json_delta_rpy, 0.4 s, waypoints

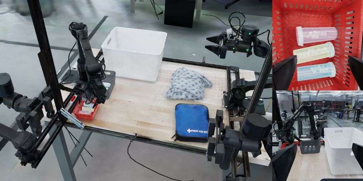R 9 -239 367, 4 100 -4, 100 -4 0, 80. L -248 341 49, -16 29 -94, -2 96 30, 71. Camera -1148 -154 976, 75 18 -64, 24 -97 1

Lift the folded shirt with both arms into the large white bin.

{"right": {"position": {"x": -0.2, "y": 0.0, "z": -0.2}, "rotation": {"roll": 0.0, "pitch": 0.0, "yaw": 0.1}}, "left": {"position": {"x": -24.4, "y": -20.2, "z": 43.5}, "rotation": {"roll": -3.0, "pitch": 0.1, "yaw": 9.6}, "grip": 0.89}}
